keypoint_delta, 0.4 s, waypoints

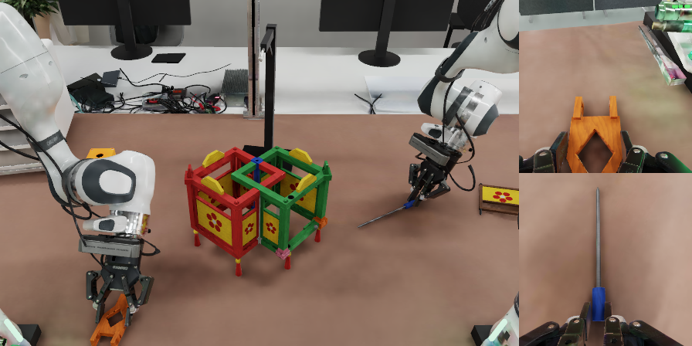R 439 797 972, -42 88 -22, -46 0 89, 14. L -297 801 578, -9 67 -74, -99 0 12, 56. Camera 817, 0 59 81, 100 -1 0

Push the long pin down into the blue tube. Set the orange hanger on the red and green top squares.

R500500500494500513507500487 L501499499536500495457500504
